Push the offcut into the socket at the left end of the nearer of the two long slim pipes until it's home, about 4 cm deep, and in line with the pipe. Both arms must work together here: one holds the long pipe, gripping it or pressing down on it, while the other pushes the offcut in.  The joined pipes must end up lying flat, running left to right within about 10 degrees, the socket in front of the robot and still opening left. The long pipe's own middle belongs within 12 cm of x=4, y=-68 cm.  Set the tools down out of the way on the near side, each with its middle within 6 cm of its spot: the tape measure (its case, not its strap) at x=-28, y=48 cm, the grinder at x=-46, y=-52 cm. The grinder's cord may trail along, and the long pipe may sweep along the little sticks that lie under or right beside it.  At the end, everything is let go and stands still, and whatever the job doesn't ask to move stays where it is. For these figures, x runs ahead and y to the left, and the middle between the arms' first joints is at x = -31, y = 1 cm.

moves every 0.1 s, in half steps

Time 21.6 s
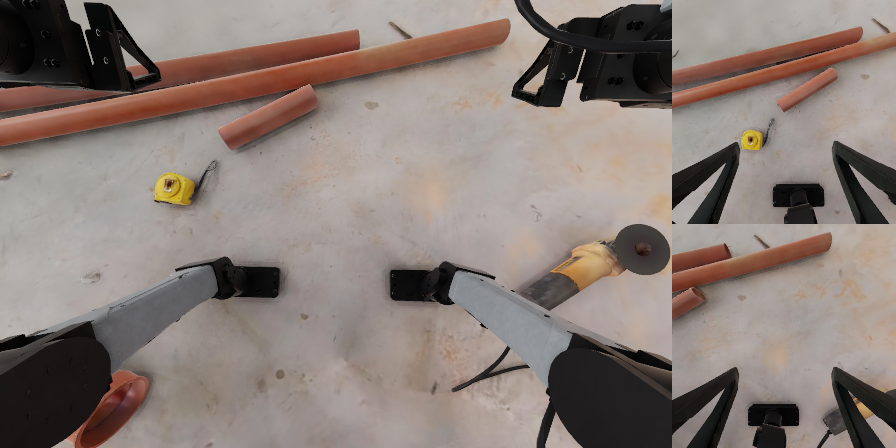C581 R568560302501589545600501498098 L431557307500587549600502496098

R527512493500508500500 L492512497497490497500
R556524488498516501500 L485524495496480495500
R572532481498522501500 L478532494492472492500
R571532479500520500500 L474530494494466492500
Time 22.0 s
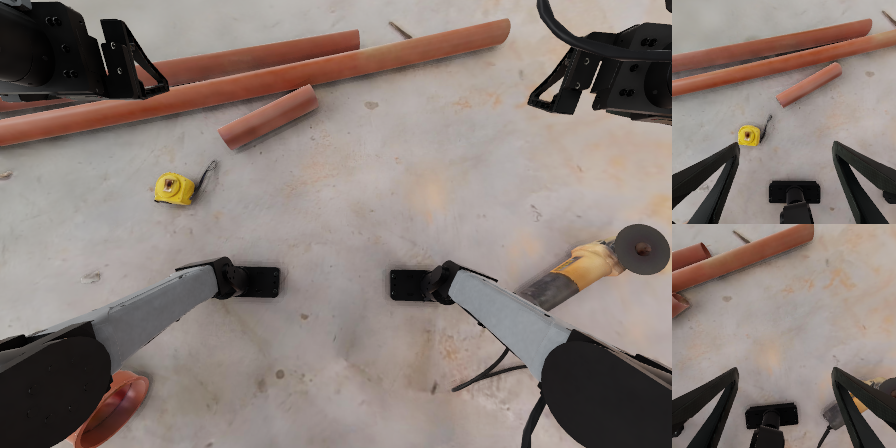C581 R576563300505590543599500488098 L431561307500590544600500500098

R568530476500518500500 L469526493496462491500
R565528475500516500500 L469526493496462491500
R564530471500516500500 L468526492499460492500
R563532469502516499500 L468526492499460492500
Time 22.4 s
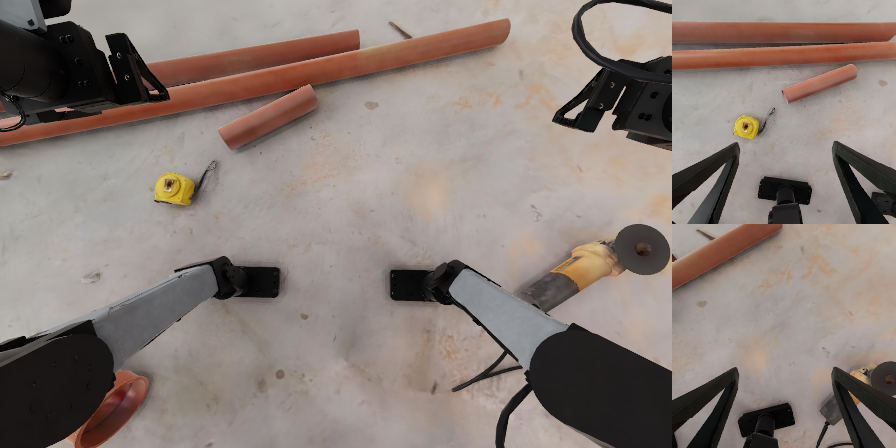C581 R590570295512591541596500472098 L426568306496592539598496518098

R558530467503516501500 L470526491497460493500
R554528463503516501500 L470524491497460493500
R555530460503516501500 L468526492497458493500
R548528460503514501500 L469526493497460493500
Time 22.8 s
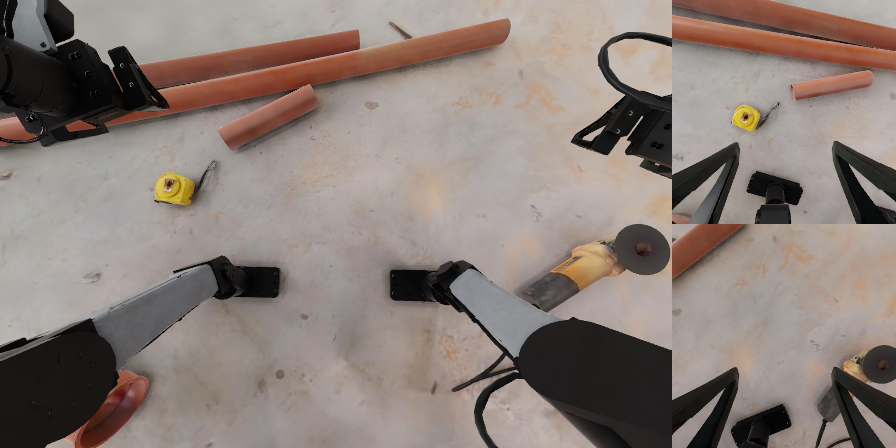C581 R601575288517591538591500459098 L422573304494594533594494535098

R545528457501514502500 L467530494496460491500
R545530453502514499500 L467534494496458491500
R541526457502512499500 L469534493494462492500
R536528452502514499500 L469536493494460492500
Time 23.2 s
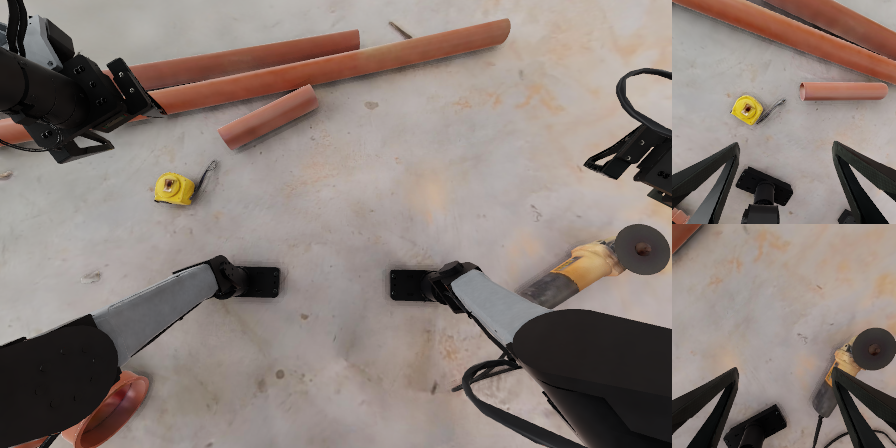C581 R610581280521591535586500449098 L418579302492596529586492551098

R538528450503514501500 L465538495492458492500
R531526455503512501500 L470534495492462492500
R528526452503512501500 L468536496492460492500
R528530447504514500500 L467538494494458492500
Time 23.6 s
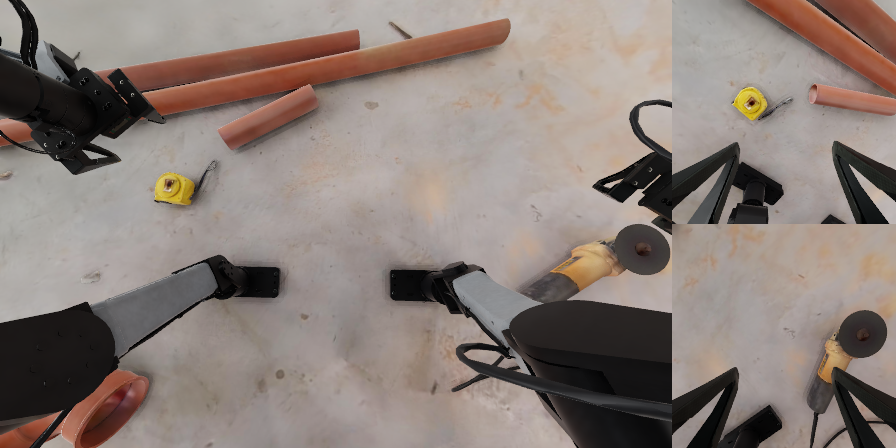C581 R617585271524591532580500439098 L414585301492597522576491565098

R522526454502512499500 L469534493495462493500
R519526451504512498500 L468536492492460492500
R521526446504514498500 L466540492492456492500
R515522453504512498500 L472534494493462494500
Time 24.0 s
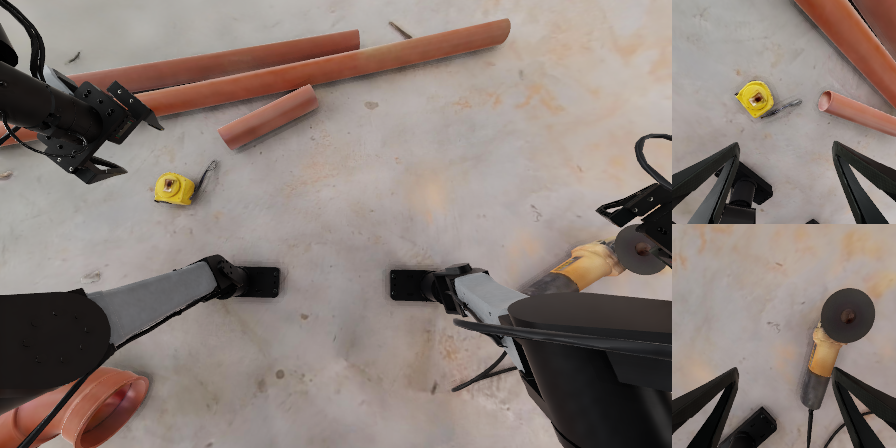C581 R621591261528592529572500431098 L410591300493598516563492577098

R510524452502510499500 L468538492492460492500
R512528445504512498500 L464540491492456492500
R507520460504508498500 L471534493493464494500
R505520461504508498500 L471536493493462494500
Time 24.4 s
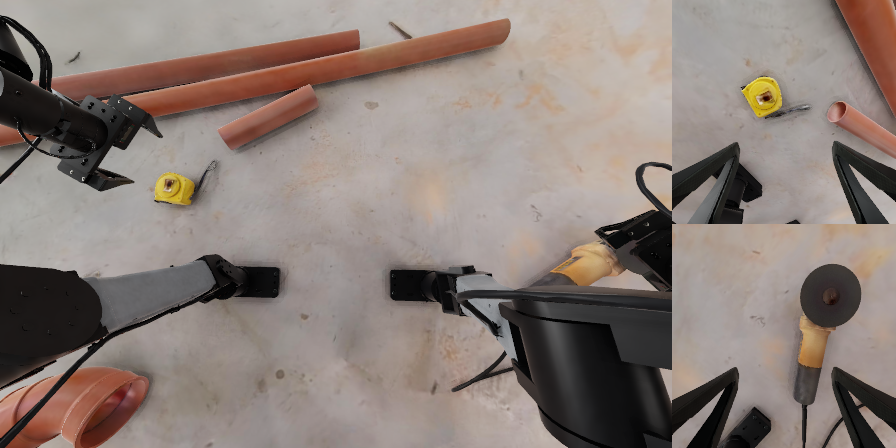C581 R623595252530592526566500424098 L406597299495599510549494587098

R506520458504510498500 L469538493493458494500
R504516464504508498500 L471534493493464494500
R502516469504506498500 L473536492491464495500
R504514472504506498500 L473532492493464494500
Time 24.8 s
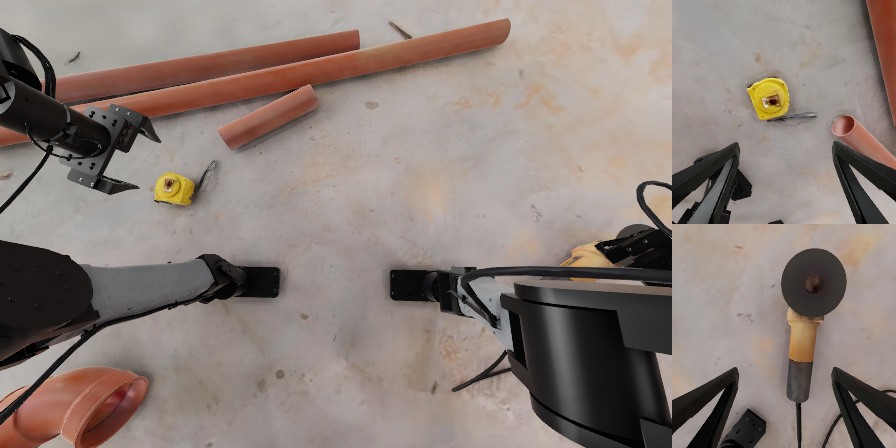C581 R625598245532592524560500420098 L403602298497600505534496594098

R503516471504506498500 L473534492493464494500
R501512482 L480524493494472496500
R500512489504502498500 L483520496495474498500
R500510494 L483518496497476499500
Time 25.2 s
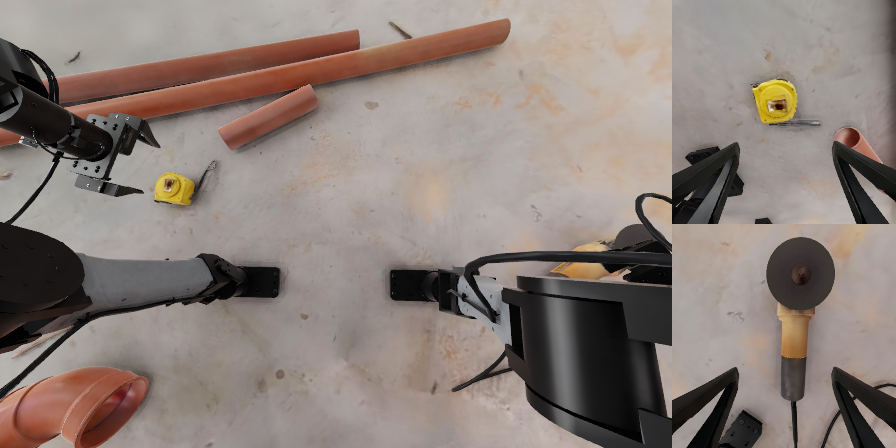C581 R625599241533591523557500418098 L401605297500600501524499597098

R499508492 L481518495497476499500
R499506492503500501500 L481520495497478497500
R501508493503500501500 L482520494495478498500
R501510493504502500500 L483520496497480497500
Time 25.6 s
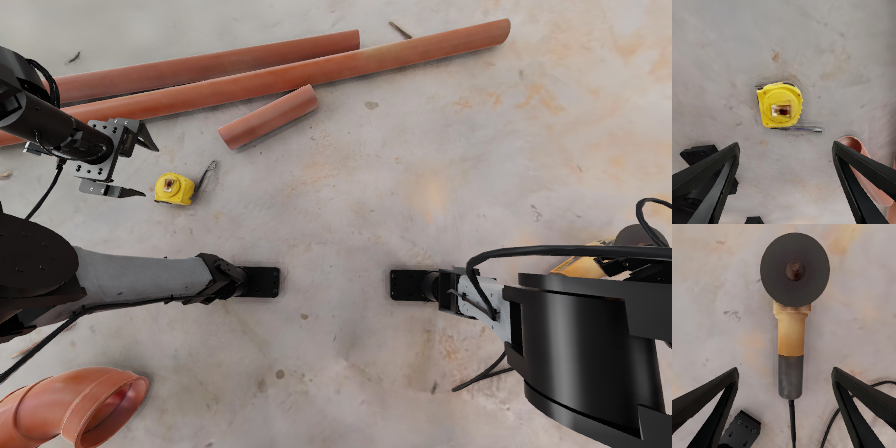C581 R625600239534591522555500417098 L399608296502600498515501599098

R501510493 L484516498497480499500
R499510498 L488510498498484501500
R499508503 L491506499500488500500
R498508505 L492504501501490502500
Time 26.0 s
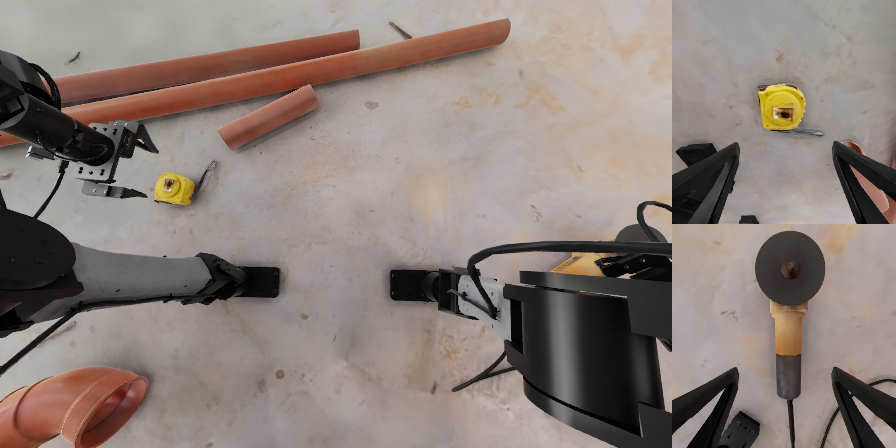C581 R626600238534591522554500416098 L398609296502600497511502599098

R500508504 L492504501501492502500
R500508504 L492504501501492502500
R499506503 L495504498
R499504503 L497504497
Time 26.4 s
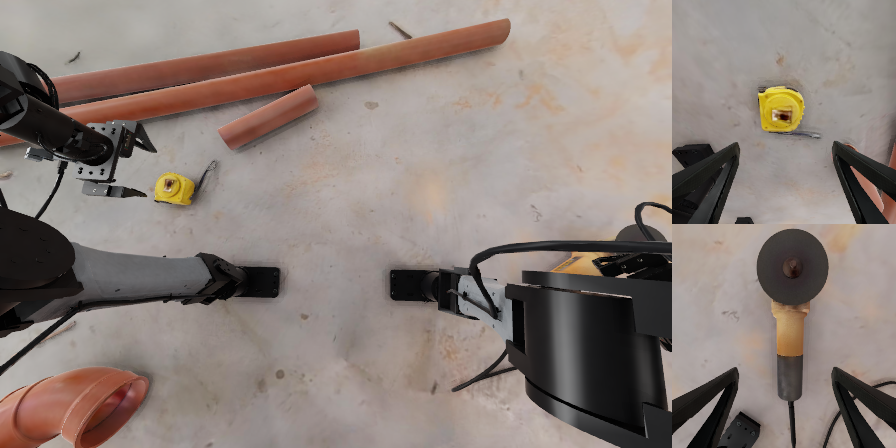C581 R625601238534591524555501416098 L397610296502600498508502600098

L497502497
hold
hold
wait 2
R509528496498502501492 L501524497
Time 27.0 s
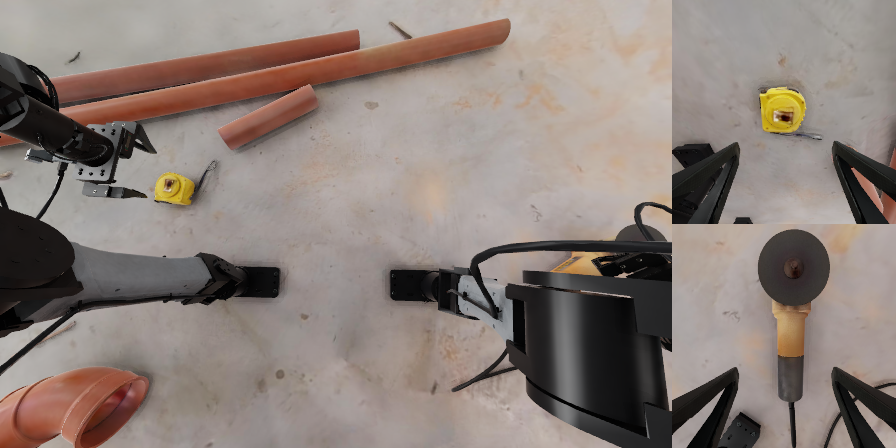C581 R626602239535591524555501417096 L397610296501600498507502600098

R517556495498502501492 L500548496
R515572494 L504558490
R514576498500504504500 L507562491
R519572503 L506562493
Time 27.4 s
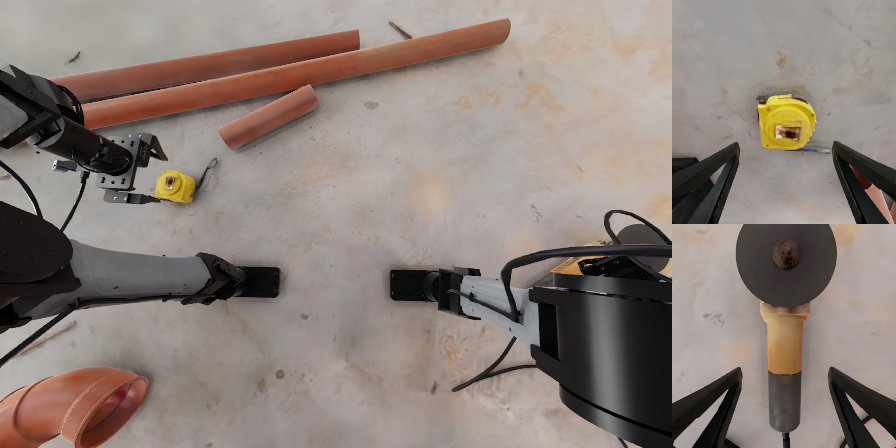C581 R630612238535590524555501417091 L397619296501600499507501600098

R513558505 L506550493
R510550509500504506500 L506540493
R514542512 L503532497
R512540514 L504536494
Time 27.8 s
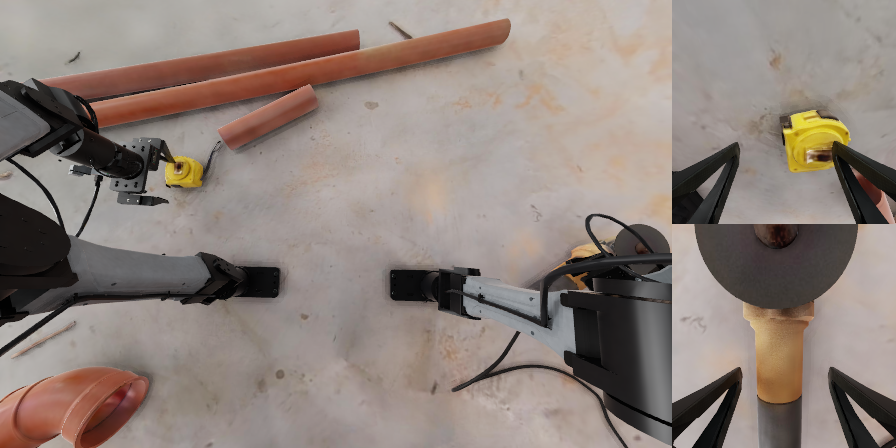C581 R634622239535590524555501416091 L396625297500600502507498600098

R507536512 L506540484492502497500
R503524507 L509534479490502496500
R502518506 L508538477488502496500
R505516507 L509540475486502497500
